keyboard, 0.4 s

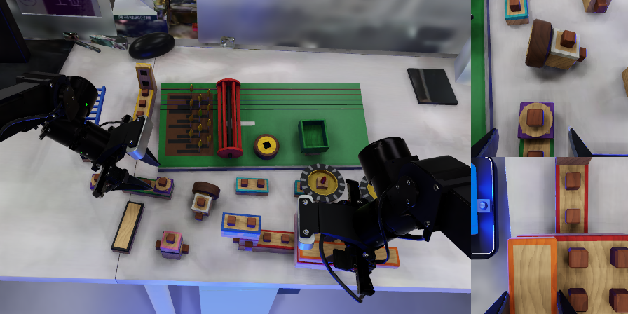R 176 613 254, -36 93 5, 6 -3 100, 31. L -129 643 406, 76 64 -12, -15 -1 -99, 49. Camera 701, 4 82 57, 100 -4 0

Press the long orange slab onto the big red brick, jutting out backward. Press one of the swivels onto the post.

R> f5 w1 k3 l1 x31
